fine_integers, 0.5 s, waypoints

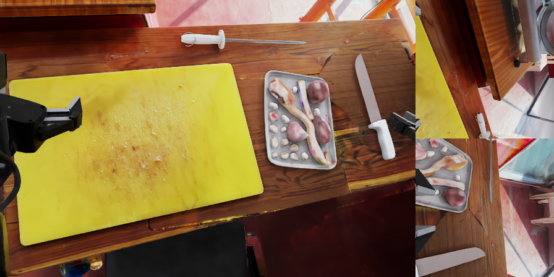R 330 -409 199, 74 15 -66, 13 -99 -7, 38. L 356 323 218, 78 -23 -58, -27 -96 2, 107. Camera 142 185 705, 26 -25 -93, -6 -97 24
32974,-40895,19907,-27501,-1320,-12406,3767,35647,32275,21806,26575,-3476,13577,10660

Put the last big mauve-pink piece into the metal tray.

32727,-40821,19767,-27448,-1320,-12321,3716,35647,32275,21806,26575,-3476,13577,10660
